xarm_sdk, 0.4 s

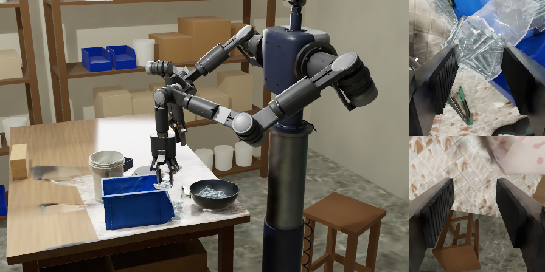R 403 -229 154, -15 -1 -99, 18 -98 -2, 38. L 558 81 118, -2 -1 -100, 87 -49 -2, 37. Camera 973 1687 908, -31 -89 -34, -94 33 0
right.set_servo_cartesian([403.4, -229.3, 153.9, -179.0, 8.4, 10.8])
right.set_gripper_position(431)
left.set_servo_cartesian([558.5, 81.1, 117.6, -179.1, 1.2, 60.6])
left.set_gripper_position(420)

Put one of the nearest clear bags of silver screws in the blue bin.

right.set_servo_cartesian([403.4, -229.2, 153.9, -179.1, 8.3, 10.8])
right.set_gripper_position(449)
left.set_servo_cartesian([584.2, 100.5, 107.0, -180.1, -0.1, 59.1])
left.set_gripper_position(364)
